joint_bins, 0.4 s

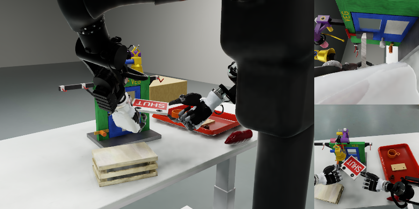R joints 28 -17 20 95 26 -33 4, 352 36 131, 71 69 10, 13 1 -99, 31, tips -29 103 192, -37 164 215, -42 112 160, -63 117 152, -84 123 145. L joints -60 45 14 -90 -56 5 3, 405 153 145, 70 -71 7, 13 3 -99, 7, tips 23 126 188, 24 171 197, 32 129 148, 54 134 141, 75 138 136. Camera -334 658 391, 74 -62 -25, -64 -77 0

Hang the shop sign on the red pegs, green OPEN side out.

141 136 121 117 140 131 134 0 128 134 127 127 118 127 128 128 128 128 128 128 128 128 128 128 128 128 128 128 128 128 0 128 128 128 128 128 128 128 128 128 128 128 128 128 128 128
